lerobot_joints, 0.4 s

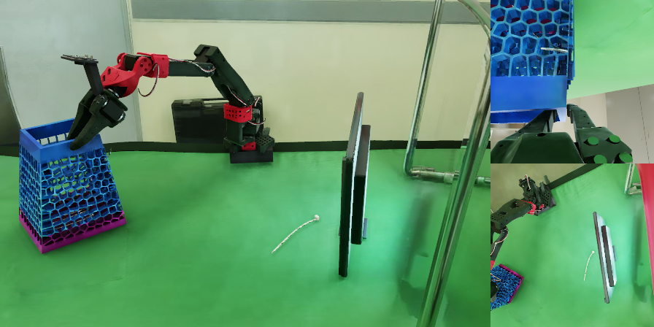R joints 42 39 -48 51 92, 278 -242 168, 56 -54 -62, 68 73 -3, 8. Camera 855 41 383, -91 -6 -41, -4 100 -7
{"j1.pos": 42.2, "j2.pos": 39.1, "j3.pos": -48.3, "j4.pos": 50.6, "j5.pos": 91.9, "grip.pos": 7}

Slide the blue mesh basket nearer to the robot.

{"j1.pos": 42.1, "j2.pos": 41.3, "j3.pos": -51.8, "j4.pos": 52.4, "j5.pos": 91.8, "grip.pos": 0}
